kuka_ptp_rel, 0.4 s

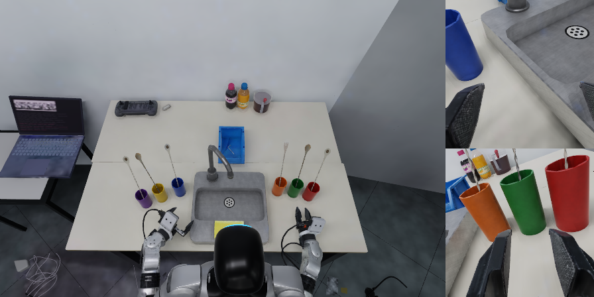R joints 12 -13 -28 -15 34 16 24, 279 -277 69, 99 4 -13, 0 -95 -31, 33. L joints 15 36 19 -26 -23 22 -42, 251 195 74, 77 -51 -39, -57 -82 -5, 83. Camera -86 32 1086, 54 1 -84, 0 -100 -1

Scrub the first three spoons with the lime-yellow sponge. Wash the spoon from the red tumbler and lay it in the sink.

R: PTP_REL {A1 -21.12, A2 -16.99, A3 -1.75, A4 -7.71, A5 7.93, A6 36.83, A7 -35.31}
R: GRIP(32.0)
L: PTP_REL {A1 -16.31, A2 10.31, A3 -14.54, A4 5.71, A5 -1.15, A6 -5.65, A7 -23.67}
